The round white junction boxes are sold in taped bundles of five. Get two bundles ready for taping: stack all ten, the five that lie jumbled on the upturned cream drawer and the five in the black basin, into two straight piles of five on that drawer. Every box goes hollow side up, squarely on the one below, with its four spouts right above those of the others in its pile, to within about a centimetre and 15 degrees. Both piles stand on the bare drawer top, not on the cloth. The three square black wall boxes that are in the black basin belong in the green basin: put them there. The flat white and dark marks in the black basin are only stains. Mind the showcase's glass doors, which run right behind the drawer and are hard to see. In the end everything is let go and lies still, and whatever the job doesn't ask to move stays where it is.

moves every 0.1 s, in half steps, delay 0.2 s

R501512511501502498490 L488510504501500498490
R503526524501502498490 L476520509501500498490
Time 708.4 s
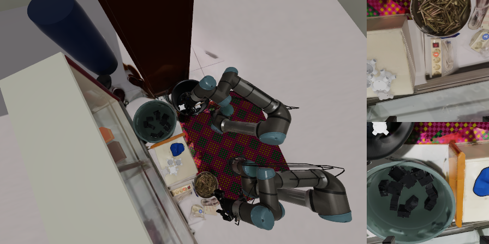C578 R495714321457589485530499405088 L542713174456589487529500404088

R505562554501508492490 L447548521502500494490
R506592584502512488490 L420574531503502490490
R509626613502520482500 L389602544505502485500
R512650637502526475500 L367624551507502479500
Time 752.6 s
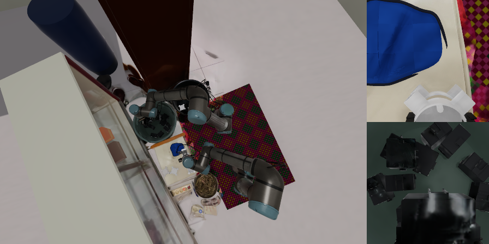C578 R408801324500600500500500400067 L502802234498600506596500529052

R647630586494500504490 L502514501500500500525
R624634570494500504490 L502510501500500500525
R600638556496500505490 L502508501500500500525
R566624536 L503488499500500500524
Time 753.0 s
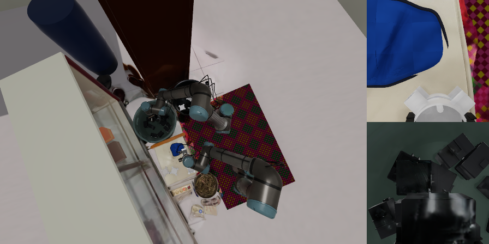C578 R424816334499600497500497400067 L502804235497600506596501529052

R541612522 L503470497500500500509
R523588512 L500432494498508499500
R513568506 L495396490496516499500
R508548502 L463382471492542498500
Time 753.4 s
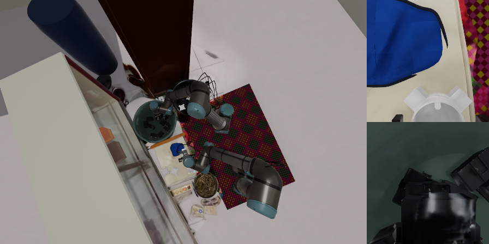C578 R433831339497600496500496400067 L503804235498600506596501529076

R504534501 L433376453490564497500
R504524501498500499514 L400394434487588496500
R502516501498500499514 L375414419483606494500
R502510501498500499514 L361444410481620494500
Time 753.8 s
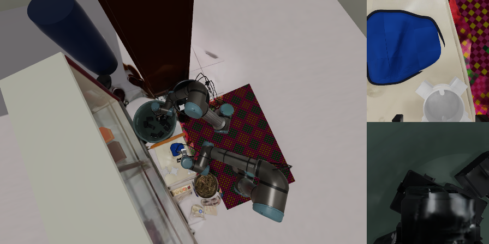C578 R434838340497600496500496400067 L499791232499600504599501514076

R502506501500500500514 L352468405479626493500
R502486501500500500514 L346492403479628493500
R501466503 L343510402479628493500
R506426500 L350524407481614494500
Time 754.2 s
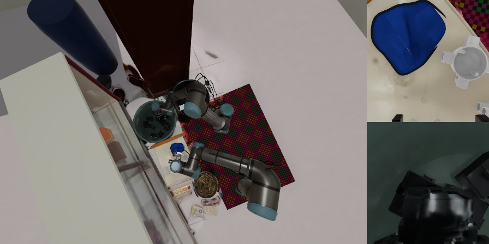C578 R434839340497600496500496400081 L483783222501600496595498468076

R511386499 L358532412483602494500
R534356473 L385532427487576496500
R557336449 L410528441490556497500
R586334417 L439520461494534498500
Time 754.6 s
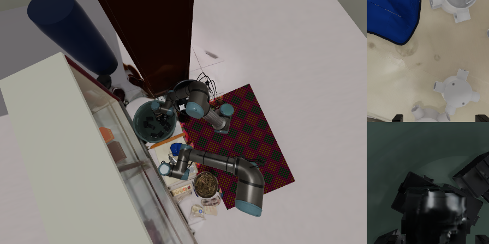C578 R435832339497600496500496400081 L465785211499599488568492427076

R607336392 L464512476498520499500
R626352371 L479506487498510499500
R639366358 L490504492
R648382349 L495502496
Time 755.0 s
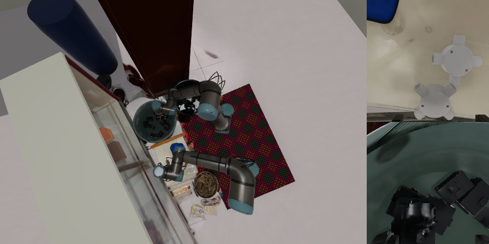C578 R443812331497600496500496400081 L456787206497599485554489416076

R654392344
R653394346
R651394347
R635400363
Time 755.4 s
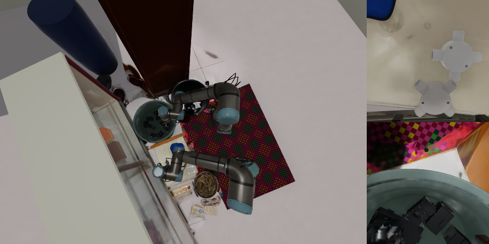C578 R460797313497600496500496400081 L455788205497599485552489416076

R622406378
R596424405
R574440427
R549460453
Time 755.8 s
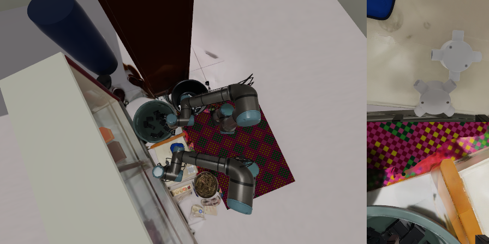C578 R476785296497600496500496400081 L455788205497599485552489416076

R530476472
R517488487
R510494495
R505498497
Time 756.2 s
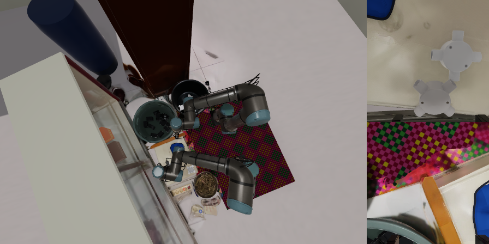C578 R483779289497600496500496400081 L455788205497599485552488416076

hold
hold
R497502503
R497502503
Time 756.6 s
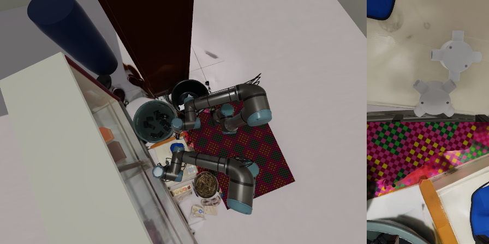C578 R484778288497600496500496400081 L455788205497599485552488416076

R497502503
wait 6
L501514498
L499530496
L499564489
L499598485502500501500
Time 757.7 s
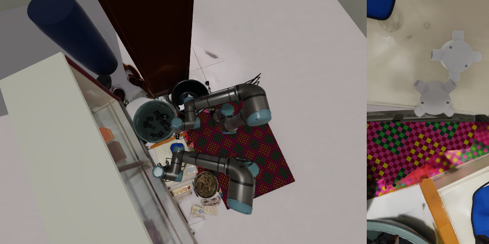C578 R484779289497600496500496400081 L455788205497599485552489416076

L499610483
L499614483
L499594485
L500576487
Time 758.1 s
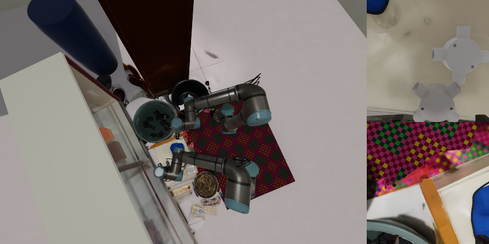C578 R484779289497600496500496400081 L455797204497599485552489415076

L501558490
L501546492
L501540492
L500538494
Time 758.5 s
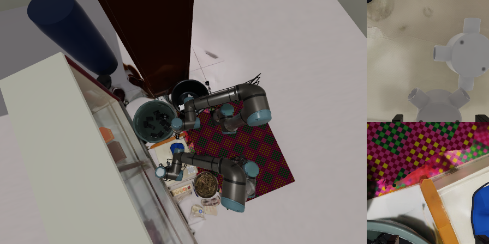C578 R484779289497600496500496400081 L455806203496599486552490415076

L500532494
L502528494
L501522496
L501516496
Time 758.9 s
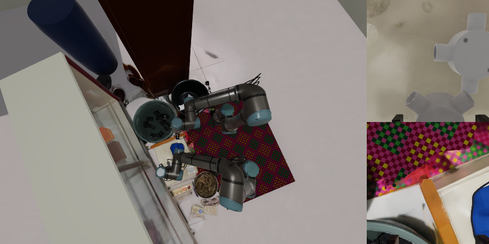C578 R484779289497600496500496400081 L454810202496599486552490415076

L501512498500500500460
L501510498500500500460
L503508499500500500460
L503506499
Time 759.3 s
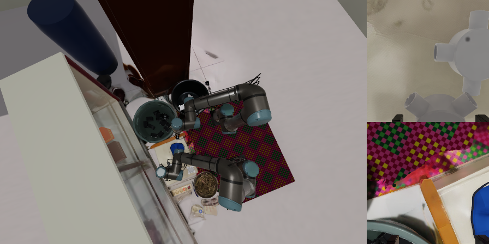C578 R484779289497600496500496400081 L454812202496599486552490415076

L503504499501500498460
L501502498501500498460
L501502498501500498460
L501502498500500500460
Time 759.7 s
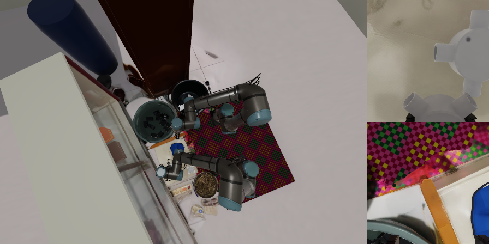C578 R484779289497600496500496400081 L454812202496599486552490415052

hold
hold
hold
hold
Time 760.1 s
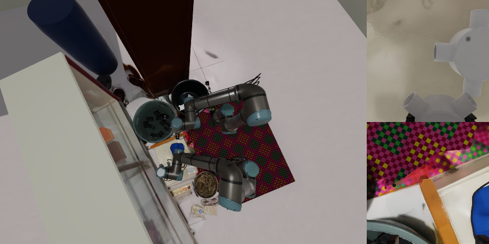C578 R484779289497600496500496400081 L454812202496599486552490415052

hold
hold
hold
R496498492499502491495 L504486501
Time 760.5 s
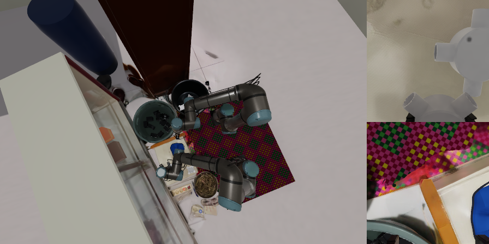C578 R484779289497600496500496400081 L454813201496599486552491415052

R492494485495506484495 L503470503
R484488472488514460495 L508428513503494505490
R479484462481522441490 L510386522506490515490
R473480453476532419500 L521352547519476538490
R471476448471538402500 L533332567532464557490
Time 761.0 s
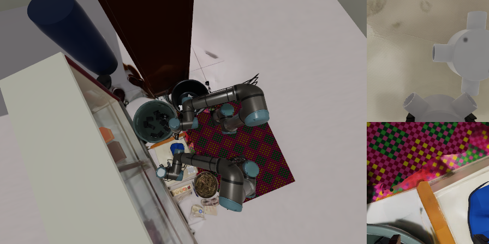C578 R483778287504600493497494400077 L455810202496599486553491416052

R471474448468542393500 L543332586545454574490
R468472450466544386504 L555336596557450582490
R467472451465546383505 L563348605569450586490
R465470453465546383505 L568358608578454584490
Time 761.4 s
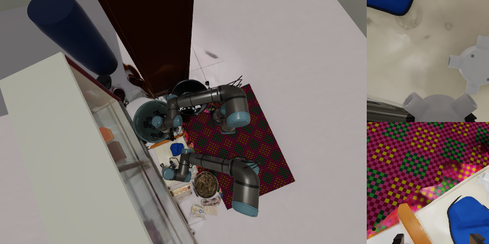C578 R480776281539590479479487403071 L458792209477597495563511424052

R462470454465546381505 L573370612583460580490
R460470455465546381500 L576378615588468577490
R458470455463546381500 L581388619589478569490
R456470454463546381500 L586396623589488563490
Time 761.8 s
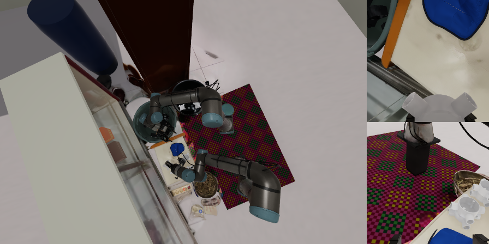C578 R477773275570558458455489411076 L465776221443581515565555447052

R464470448465546383500 L585408618579498553490
R474468443466546384500 L584420616570504544490
R490468442469542395500 L570440594553508530490
R504470442474536407500 L557454576539508521490
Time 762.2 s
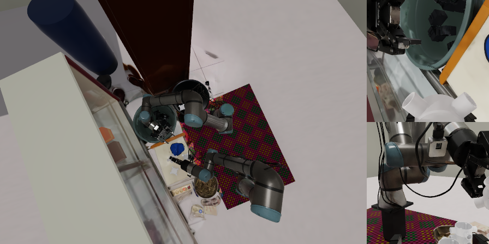C578 R473769269578511438437503422076 L474763236423554534548584477052

R513474447481526435500 L538468550525506513490
R522478452488516458500 L524480531515504507490
R518486464493510477500 L513488519507502504490
R514490475497504489500 L507494511
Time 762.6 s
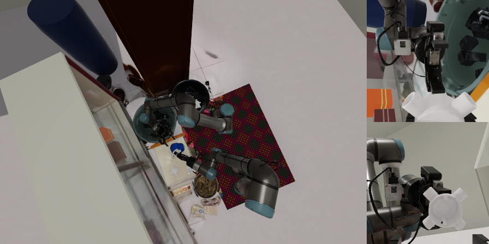C578 R473765262564475428431521431076 L481757245419538545539592492052

R509496486498502493500 L503496505
R504496493
R503498497
hold
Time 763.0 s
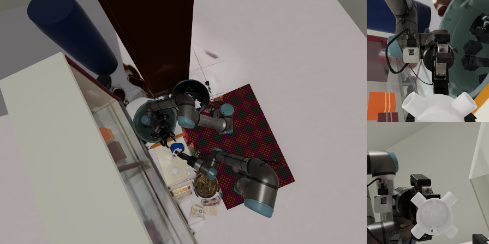C578 R475764259560469426430524433076 L483757247419536546537593494052

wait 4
R506488487
R514478475
R533462452499500502500
R547448433497498503500
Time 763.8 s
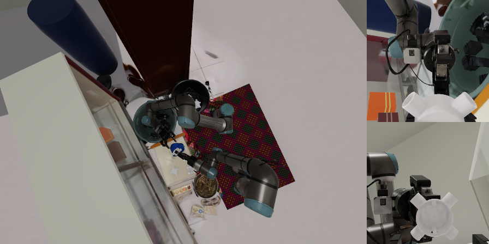C578 R475764258560468426430525433076 L483756247419536546537593494052

R550450430
R551456433
R540468448
R531478462
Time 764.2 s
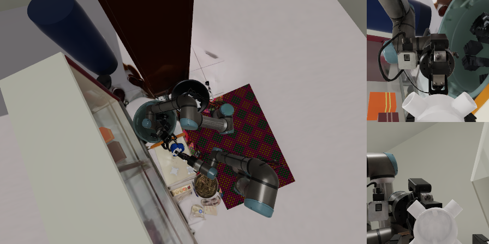C578 R480759251561468427431524432076 L483756247419536546537593494052

R520486477
R511492487
R507494492500500500460
R504496495500500500460
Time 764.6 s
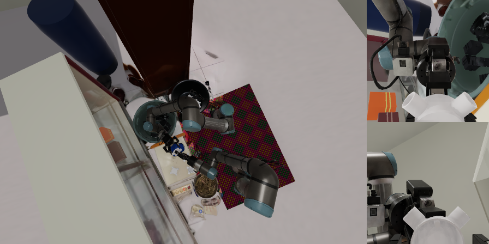C578 R484756246561468427431523432076 L483756247419536546537593494052

R503496497502500501460
R503496499
R501496498501500503460
R500498500499500502460
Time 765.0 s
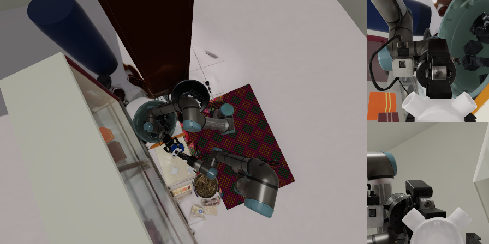C578 R485756245561468427431524432058 L483756247419536546537593494052

R500498500500500500460
R500498500500500500460
hold
L502502501501500498525
